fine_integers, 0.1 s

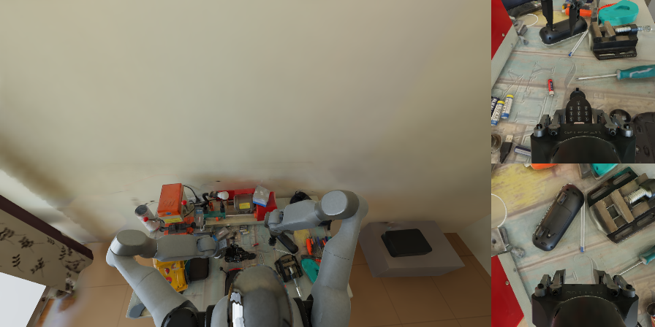R 386 -145 100, 4 0 -100, -94 35 -4, 47. L 337 19 52, 6 -64 -76, -100 -10 0, 45. Camera -59 24 1286, 66 -4 -75, -7 -100 -1
38613,-14490,9997,-17739,25481,-359,4651,33673,1914,5223,19097,-17386,7045,4510

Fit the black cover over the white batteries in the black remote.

38614,-14498,9994,-17743,25462,-378,4732,33904,-932,4076,19086,-17196,7080,0
